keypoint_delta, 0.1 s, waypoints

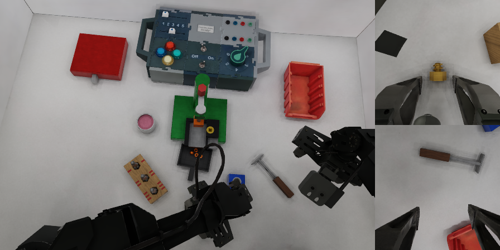R 302 621 100, 0 100 0, -79 0 61, 60. L 26 754 -32, -40 90 -19, -44 0 90, 48. Camera 774, 1 96 29, 100 -1 0

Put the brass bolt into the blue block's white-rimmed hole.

R500500499503501498496501503 L495506498500498495496498503
